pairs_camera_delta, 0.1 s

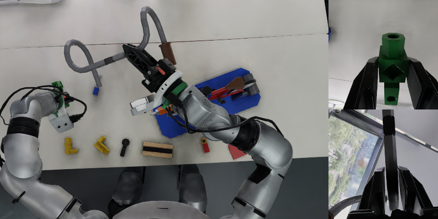R -66 -116 527, -73 -68 8, -33 24 -91, 12. L -306 -34 826, -9 -14 99, -93 36 -3, 26. Camera 862, -1 -15 -99

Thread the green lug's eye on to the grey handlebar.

R: position x=+0 y=-2 z=-4 rotation rx=-0.2 ry=-0.8 rz=+0.3 grip=-12 | L: position x=+0 y=+0 z=+0 grip=-26
